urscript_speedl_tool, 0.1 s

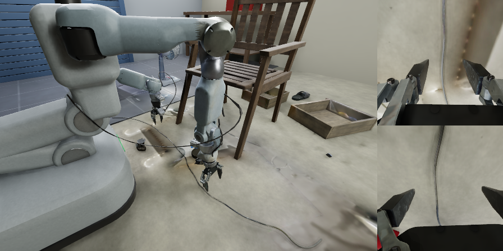R 123 695 540, 18 97 -15, 69 -2 73, 101. L -231 691 1105, 0 100 2, -75 1 -67, 51. Camera 783, 0 54 84, 100 0 0

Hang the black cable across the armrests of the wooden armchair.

speedl(in_tool([-0.019, -0.019, 0.004, -0.04, -0.06, -0.13]), a=5) # right
rq_move(1) # right
speedl(in_tool([0.009, -0.011, 0.009, 0.00, 0.00, 0.00]), a=5) # left
rq_move(129) # left
